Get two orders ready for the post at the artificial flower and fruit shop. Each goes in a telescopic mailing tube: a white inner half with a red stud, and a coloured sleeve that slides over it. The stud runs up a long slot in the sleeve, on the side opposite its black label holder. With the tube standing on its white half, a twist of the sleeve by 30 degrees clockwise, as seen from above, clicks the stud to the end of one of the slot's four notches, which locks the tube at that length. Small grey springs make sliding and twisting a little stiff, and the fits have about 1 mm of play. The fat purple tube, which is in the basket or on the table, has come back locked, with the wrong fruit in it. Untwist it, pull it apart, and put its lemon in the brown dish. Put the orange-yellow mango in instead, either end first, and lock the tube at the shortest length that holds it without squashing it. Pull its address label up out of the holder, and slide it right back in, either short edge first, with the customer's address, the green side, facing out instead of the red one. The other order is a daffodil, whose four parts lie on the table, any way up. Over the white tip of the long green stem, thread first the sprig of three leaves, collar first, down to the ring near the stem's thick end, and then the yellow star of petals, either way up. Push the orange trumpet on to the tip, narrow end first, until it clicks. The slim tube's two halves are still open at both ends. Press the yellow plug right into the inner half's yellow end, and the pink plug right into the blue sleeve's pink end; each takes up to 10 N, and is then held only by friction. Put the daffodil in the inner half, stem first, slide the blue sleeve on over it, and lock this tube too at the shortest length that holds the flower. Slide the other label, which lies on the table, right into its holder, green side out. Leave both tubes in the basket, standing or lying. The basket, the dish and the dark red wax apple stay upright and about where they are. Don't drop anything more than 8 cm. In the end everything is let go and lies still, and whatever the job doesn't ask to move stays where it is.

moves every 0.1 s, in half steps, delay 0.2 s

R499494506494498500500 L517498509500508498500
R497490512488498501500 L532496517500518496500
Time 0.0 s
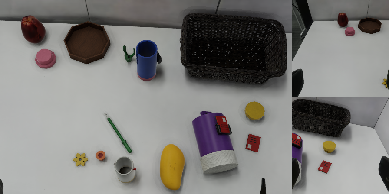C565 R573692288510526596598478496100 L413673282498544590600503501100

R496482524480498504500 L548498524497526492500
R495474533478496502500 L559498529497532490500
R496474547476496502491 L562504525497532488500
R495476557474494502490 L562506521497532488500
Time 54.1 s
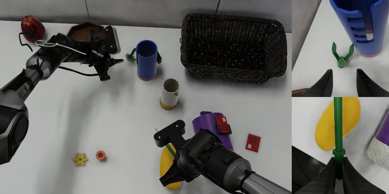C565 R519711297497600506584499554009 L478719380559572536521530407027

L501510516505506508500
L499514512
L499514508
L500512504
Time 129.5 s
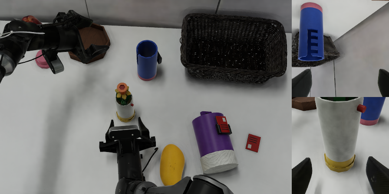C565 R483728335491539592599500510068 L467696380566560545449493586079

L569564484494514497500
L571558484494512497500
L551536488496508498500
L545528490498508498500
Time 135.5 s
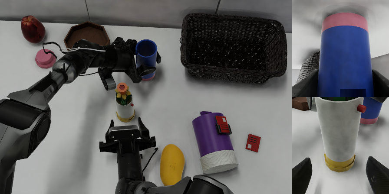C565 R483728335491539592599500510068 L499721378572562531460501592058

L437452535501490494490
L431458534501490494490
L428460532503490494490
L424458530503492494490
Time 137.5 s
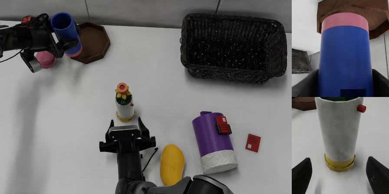C565 R483728335491539592599500510068 L441712392564560549439501579058

L445480490
L451484492502500504490
L461486491
L467488491
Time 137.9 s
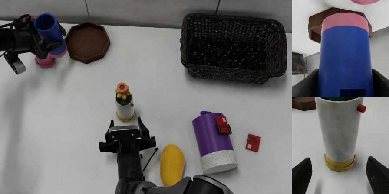C565 R483728335491539592599500510068 L430712391562560550437501578058

L473488492
L477488494
L482494496
L488496497
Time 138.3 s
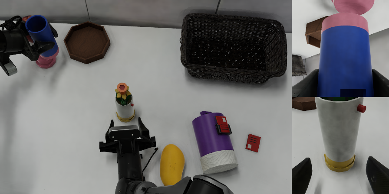C565 R483728335491539592599500510068 L425713390562561550437501578058

L490498499502502502490
L490498499
L492496499
L494494500
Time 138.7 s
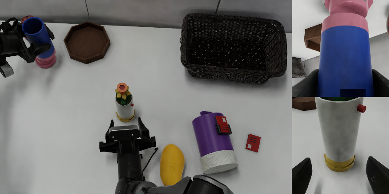C565 R483728335491539592599500510068 L423714390562561549437500578058

L496492500
L498490500
L498486500
L500486500
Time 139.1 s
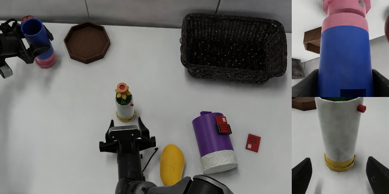C565 R483728335491539592599500510068 L423716390562561549437500578058

L500486500
L500488500
L500490500
L500492500
L500494500
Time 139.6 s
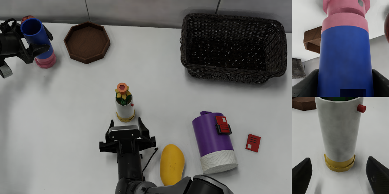C565 R483728335491539592599500510068 L423715390562561549438500578058

L500496500
hold
hold
hold
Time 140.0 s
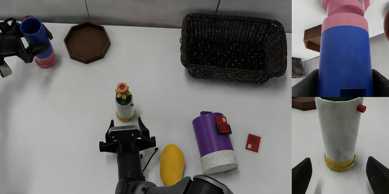C565 R483728335491539592599500510068 L423714390562561549438500578058

hold
L496504498
L492508497
L492510497
L496508496
L500508498
L504510498
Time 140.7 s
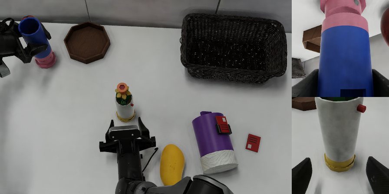C565 R483728335491539592599500510068 L421714390562561550438499578058

L504510498
L504508498
L502508498
L502508498
L502508498
L502506498
L502504498
hold
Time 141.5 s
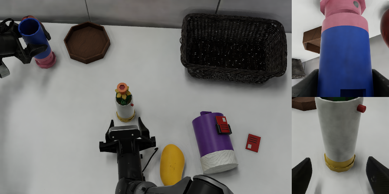C565 R483728335491539592599500510068 L421715390562561550438499579058

hold
hold
hold
L502500504496500502490
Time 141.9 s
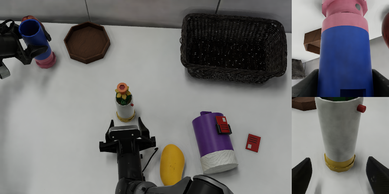C565 R483728335491539592599500510068 L421715389562561549438499578058

L504500506494500504490
L504500506493500507490
L506500505491500511490
L511500507491500511490
L511502507491500511490
L509502507493500511490
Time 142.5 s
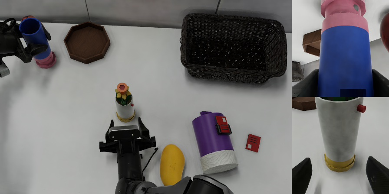C565 R483728335491539592599500510068 L421715390560565547438501578058

L509502507493500513490
L505504508495500510490
L504508506497500508490
L500510504
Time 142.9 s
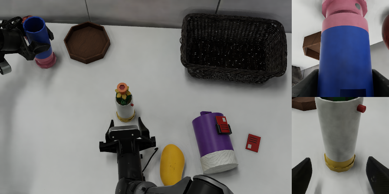C565 R483728335491539592599500510068 L423716391556570544438501578058

L498512502
L494508500502498500490
L492506499
L490506499504498498490
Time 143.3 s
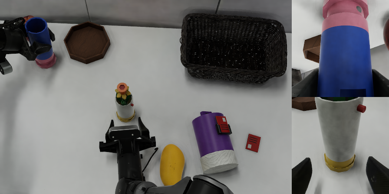C565 R483728335491539592599500510068 L423718390556571543438501579058

L490504501
L488500503506498498490
L490500503506498498490
L492500503508498497490
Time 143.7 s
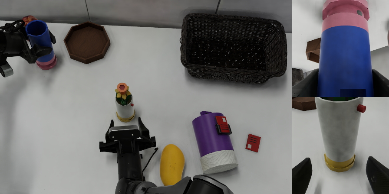C565 R483728335491539592599500510068 L423719389558569543439502579058

L492502503508498497490
L492500505508498497490
L492498505506496498490
L492500505506496496490
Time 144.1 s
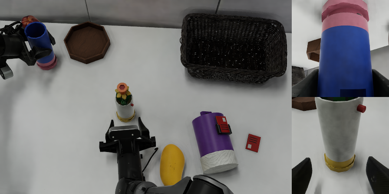C565 R483728335491539592599500510068 L423719389561566545440502580058

L492502505506496496490
L492502505506498498490
L492504503506498498490
L492510503
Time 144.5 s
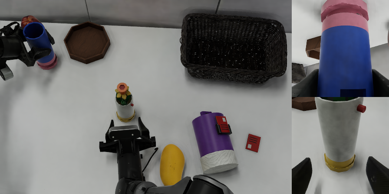C565 R483728335491539592599500510068 L423719389562563547439501579058

L492516503
L492526501
L492536497496498504490
L489544493492498505490
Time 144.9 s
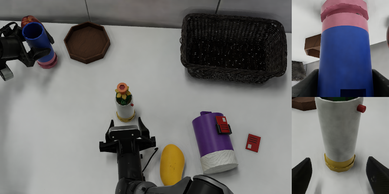C565 R483728335491539592599500510068 L423719390563560548439500579058

L487552491491498507490
L487560487489498509490
L485568485487498509490
L484576481485500509490
L484584477483500511490
L482590475483500511490
L482596473481500512490
L482594473481500512490
L482594473481500512490
L482594473481500512490
L482594473481500512490
L484580479485500509490
L487566483487498507490
L487568483487498509490
L489558487489498507490
L489550489490498505490
L491544491490498505490
L491540491492498505490
L491538493492498505490
L492534495494498504490
L492528497494498502490
L492524499496496502490
L492520499
L492522499
L492522499
L494522499
L492522499
L494522499
L496520496
L496518498
L496518498
L496516498
L496516498
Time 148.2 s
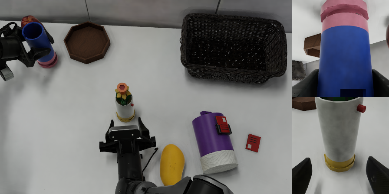C565 R483728335491539592599500510068 L422719390563560549439500579058

L496516498
L496514498
L496516498
L496516498
L496514498
L496514498
L496514498
L496516498
L496514498
L496514498
L498512498
L502510500
L504508502
L504506502
L500516498
L498526496496500504490
L495536492495502506490
L495544490493502507490
L493552487491502509490
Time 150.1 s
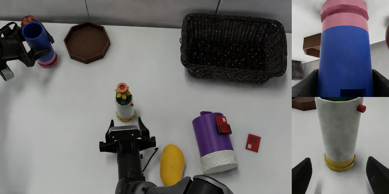C565 R483728335491539592599500510068 L422719390563560549438500579058

L491560485489502509490
L495554482489504509490
L492562479487504511490
L490570475485504511490
L488578473483504513490
L487586469483504513490
L485590467481506514490
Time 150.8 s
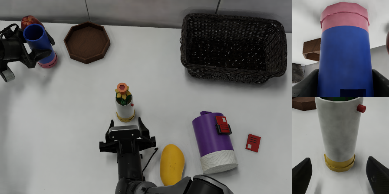C565 R483728335491539592599500510068 L422721390562561549438500579058

L485588469483504513490
L488586471483504513490
L490586471483506513490
L488586471483504513490
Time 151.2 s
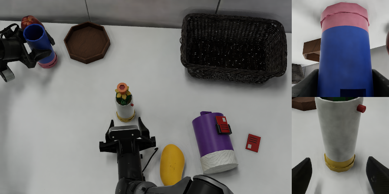C565 R483728335491539592599500510068 L422721390562561549438500579058

L490568477487504511490
L493552485491502507490
L493554483491502507490
L495542486493502507490
L497532490494502504490
L499524492496502502490
L500518494
L501520492
L501516494496502500490
L502510496498502500490
L502506496
L504500498500502500490
L504496500502502498490
L504498500
L504498498
L504498498
L504498498
L504500498
L504498498
L504498498
L504500498
L504500498
L504498498
L504500498
L504500498
hold
R502496504502496498500 L502474498
R505494508502490496500 L502450498
R503494508501486494500 L516444481501508508490
R499496506501482492500 L531436465503514516490
R496498502501482492500 L544434448508522521490
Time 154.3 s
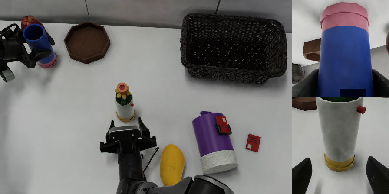C565 R483727335488538592599498514068 L422721388561563547439501579058

R494500499501482492500 L558432443512528525490
R494500499500486494500 L551432460516524521490
R496500498500486494500 L547432460520526522490
R498498498499486492500 L546436454522530524490
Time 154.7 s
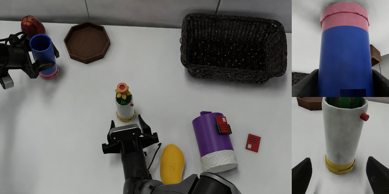C565 R483727335482538591597493522068 L429720377559572538449496586058

R498500498500488494500 L537438467520524518490
R500496496501488492500 L539442463520526520490
R500494494501486490500 L540444455522530522490
R500496496501488492500 L531446467519524516490
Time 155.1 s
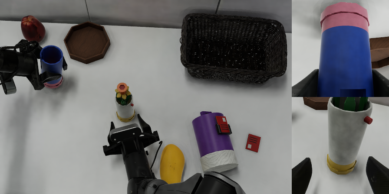C565 R483726334478538590596490528068 L434718368555577533463488592058

R503488494501486490500 L533448463522528518490
R509482491503482486500 L535450457524530520490
R525462488504480482500 L536454451524534522490
R537446485506482481500 L534456453524534522490
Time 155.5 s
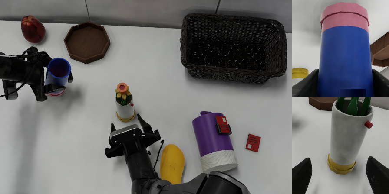C565 R484724333473538589593486534068 L439718358551582527480480596058

R537448487507486483500 L527456468521528516490
R544450492505494488500 L522456472521526514490
R552450496503500492500 L520456476521526514490
R562448499503504494500 L522458474523526514490
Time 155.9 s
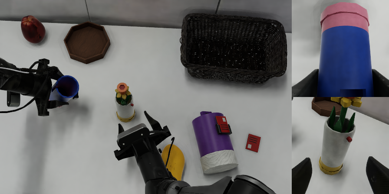C565 R490714331470536588589477540068 L443718349547585523499474597058

R544466500502504496500 L517458489521520510490
R547474506498512500500 L518462480521524512490
R555476510496518504500 L520464470523530516490
R555482512495520506500 L523466462528538518490
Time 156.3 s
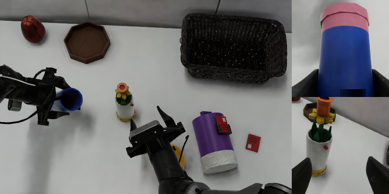C565 R497706331472534590590475537068 L445718343543588521514470594058

R547490514495518508500 L523468460528542520490
R533500515493516509500 L521468464528542520490
R528504518493514511500 L521470468530542520490
R522510520493516513500 L520470472530542518490
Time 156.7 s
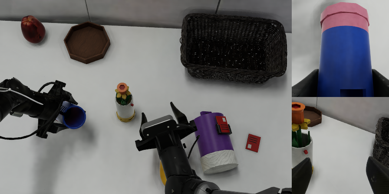C565 R505702333481534592594480527068 L447719332537591519538467586058

R518510525493516517500 L520472476529542516490
R515520537492518521500 L518472480529542516490
R514534547490520525500 L519472482531542513490
R514540543490518523500 L519470486531542513490
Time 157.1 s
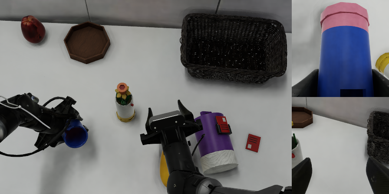C565 R509703336486535593597488519068 L449721324532593518561465571058

R513536537490512519500 L519470490531542511490
R510524527489504515500 L522470494529540512490
R506514524489496515500 L520470498529538510490
R516494523488490519500 L522470502527534508490
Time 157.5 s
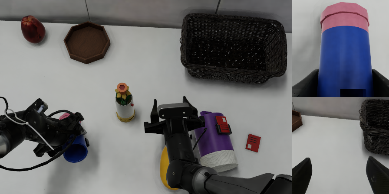C565 R512708342491539592600500510068 L451722318528594520579466551058

R530476524488486523500 L520470504527534506490
R546458520484484521492 L521468508526530504490
R557454511481484516492 L521468510524526504490
R557458505479484512495 L521466512524522502490
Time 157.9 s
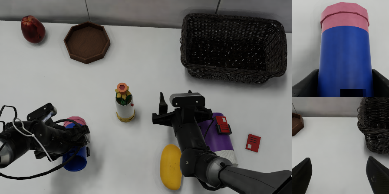C565 R517704346481542589598513514065 L452723315527594521589468532058

R564472499472488504494 L521466512524522502490
R574484494466494499494 L523466512524524500490
R558490495474496496500 L521466516522520498490
R562498493473502492500 L523466516522522500490
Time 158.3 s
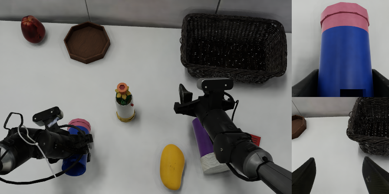C565 R528699346474553581596522517056 L453724313525594523594470518058

R571506490469506491500 L525466514524524500490
R559506491473506490500 L523466516522520498490
R559510489473510490494 L525466516522522500490
R563516487473512490494 L529466514524526500490
